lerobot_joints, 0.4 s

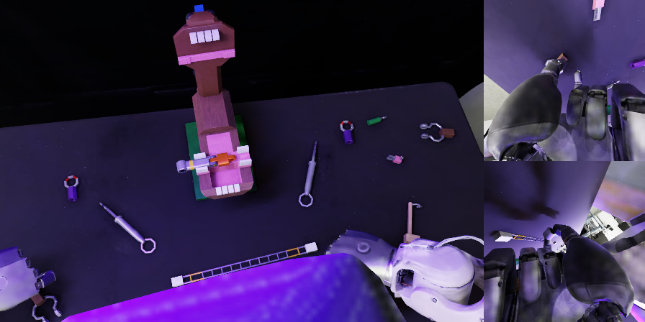R joints 13 -70 41 114 -115 -1 13, 252 -129 46, -22 48 -85, -91 -41 0, 16, tips -45 -80 192, -43 -107 197, -27 -77 97, -7 -80 92, 12 -87 82. L joints 129 -41 -107 100 -139 -50 -21, 326 380 46, 22 16 -96, 61 -79 1, 29, tips -48 73 189, -45 114 194, -27 81 96, -7 82 90, 12 88 79. Camera 173 13 798, 42 -6 -91, -13 -99 0
{"right_j1.pos": 12.8, "right_j2.pos": -70.0, "right_j3.pos": 41.2, "right_j4.pos": 114.3, "right_j5.pos": -115.3, "right_j6.pos": -1.1, "right_j7.pos": 13.2, "right_grip.pos": 17, "right_thumb_x.pos": -45.1, "right_thumb_y.pos": -79.8, "right_thumb_z.pos": 192.3, "right_index_x.pos": -43.5, "right_index_y.pos": -106.7, "right_index_z.pos": 197.2, "right_middle_x.pos": -27.4, "right_middle_y.pos": -77.1, "right_middle_z.pos": 97.1, "right_ring_x.pos": -7.2, "right_ring_y.pos": -79.7, "right_ring_z.pos": 92.2, "right_little_x.pos": 11.9, "right_little_y.pos": -86.8, "right_little_z.pos": 81.8, "left_j1.pos": 128.8, "left_j2.pos": -41.0, "left_j3.pos": -107.3, "left_j4.pos": 100.2, "left_j5.pos": -138.6, "left_j6.pos": -49.6, "left_j7.pos": -21.5, "left_grip.pos": 30, "left_thumb_x.pos": -47.7, "left_thumb_y.pos": 72.6, "left_thumb_z.pos": 189.1, "left_index_x.pos": -45.2, "left_index_y.pos": 114.4, "left_index_z.pos": 194.5, "left_middle_x.pos": -26.7, "left_middle_y.pos": 80.8, "left_middle_z.pos": 96.2, "left_ring_x.pos": -7.1, "left_ring_y.pos": 82.0, "left_ring_z.pos": 89.5, "left_little_x.pos": 12.1, "left_little_y.pos": 88.2, "left_little_z.pos": 79.0}

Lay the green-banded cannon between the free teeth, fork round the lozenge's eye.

{"right_j1.pos": 12.8, "right_j2.pos": -70.0, "right_j3.pos": 41.2, "right_j4.pos": 114.3, "right_j5.pos": -115.3, "right_j6.pos": -1.1, "right_j7.pos": 13.2, "right_grip.pos": 5, "right_thumb_x.pos": -45.2, "right_thumb_y.pos": -79.6, "right_thumb_z.pos": 192.4, "right_index_x.pos": -43.5, "right_index_y.pos": -106.7, "right_index_z.pos": 197.2, "right_middle_x.pos": -27.4, "right_middle_y.pos": -77.1, "right_middle_z.pos": 97.1, "right_ring_x.pos": -7.2, "right_ring_y.pos": -79.7, "right_ring_z.pos": 92.2, "right_little_x.pos": 11.9, "right_little_y.pos": -86.8, "right_little_z.pos": 81.8, "left_j1.pos": 128.4, "left_j2.pos": -41.7, "left_j3.pos": -109.1, "left_j4.pos": 100.2, "left_j5.pos": -142.2, "left_j6.pos": -50.6, "left_j7.pos": -23.7, "left_grip.pos": 34, "left_thumb_x.pos": -47.6, "left_thumb_y.pos": 72.9, "left_thumb_z.pos": 189.0, "left_index_x.pos": -45.1, "left_index_y.pos": 114.1, "left_index_z.pos": 194.4, "left_middle_x.pos": -26.6, "left_middle_y.pos": 80.8, "left_middle_z.pos": 96.3, "left_ring_x.pos": -7.1, "left_ring_y.pos": 82.0, "left_ring_z.pos": 89.5, "left_little_x.pos": 12.1, "left_little_y.pos": 88.2, "left_little_z.pos": 79.0}
